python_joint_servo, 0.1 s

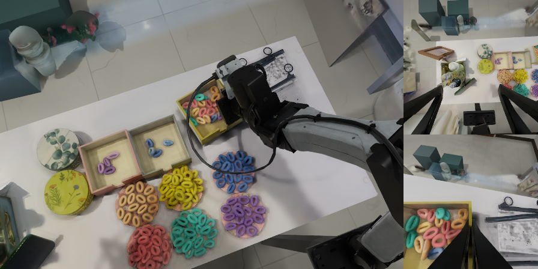R joints 21 107 53 10 7 5, 438 -167 47, 70 13 -70, 21 -98 3, 4. L joints 12 77 99 -83 6 12, 279 350 319, 48 -1 -88, -3 -100 -1, 98. Camera 150 -4 759, 28 -10 -96, -35 -94 0
right.servo_j([0.363, 1.870, 0.919, 0.168, 0.130, 0.081])
right.gripper.move(0.004)
left.servo_j([0.209, 1.347, 1.726, -1.456, 0.107, 0.211])
left.gripper.move(0.098)

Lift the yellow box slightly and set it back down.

right.servo_j([0.359, 1.874, 0.878, 0.216, 0.092, 0.092])
right.gripper.move(0.000)
